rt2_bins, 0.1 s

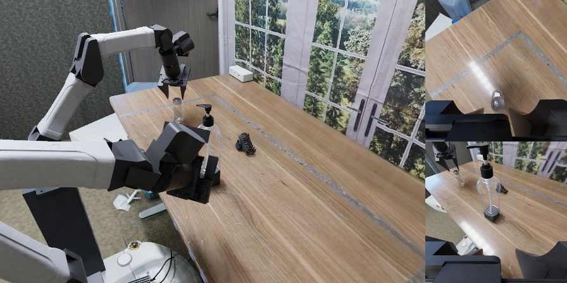R 308 -176 126, 64 50 -59, 62 -79 0, 74. L 493 329 115, 29 34 -90, 77 -64 1, 57. Camera 97 -627 603, 42 71 -56, 86 -51 0

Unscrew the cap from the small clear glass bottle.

0 128 128 128 128 128 128 0 129 129 127 128 129 128 56
